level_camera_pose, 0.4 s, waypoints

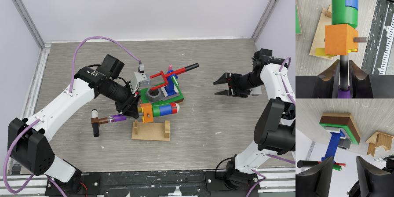R 275 799 516, -48 85 23, 2 27 -96, 39. L -46 765 393, 73 68 -7, 23 -34 -91, 14. Camera 959, -1 86 51, 100 1 0
R569700379452585523502527404039 L488691348573568493523466409014

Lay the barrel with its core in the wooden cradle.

L493705350572569496498497400000
